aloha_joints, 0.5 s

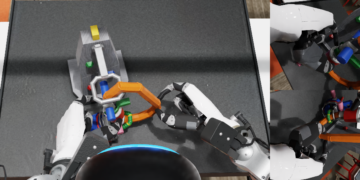R joints -24 -57 53 5 30 -18 -10, 310 -58 114, 12 93 -34, 99 -11 5, 17, tips 5 86 180, -5 120 178, -14 82 116, -32 84 115, -51 89 116. L joints -15 45 -39 -47 -50 52 67, 288 43 139, 56 -71 -43, -78 -63 5, 47, tips -3 -66 185, -12 -130 181, -21 -81 116, -38 -83 114, -56 -87 113. Camera 2 17 861, 42 -3 -91, -1 -100 3
[-0.256, 0.781, -0.682, -0.819, -0.865, 0.903, 1.166, 0.49, -0.003, -0.066, 0.185, -0.012, -0.130, 0.181, -0.021, -0.081, 0.116, -0.038, -0.083, 0.114, -0.056, -0.087, 0.113, -0.417, -1.001, 0.932, 0.093, 0.515, -0.311, -0.173, 0.18, 0.005, 0.086, 0.180, -0.005, 0.120, 0.178, -0.014, 0.082, 0.116, -0.032, 0.084, 0.115, -0.051, 0.089, 0.116]

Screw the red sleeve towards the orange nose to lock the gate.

[-0.256, 0.777, -0.696, -0.830, -0.858, 0.901, 1.164, 0.48, -0.003, -0.066, 0.185, -0.012, -0.130, 0.181, -0.021, -0.081, 0.116, -0.038, -0.083, 0.114, -0.056, -0.087, 0.113, -0.417, -1.001, 0.932, 0.093, 0.515, -0.311, -0.173, 0.00, 0.005, 0.086, 0.180, -0.005, 0.120, 0.178, -0.014, 0.082, 0.116, -0.032, 0.084, 0.115, -0.051, 0.089, 0.116]
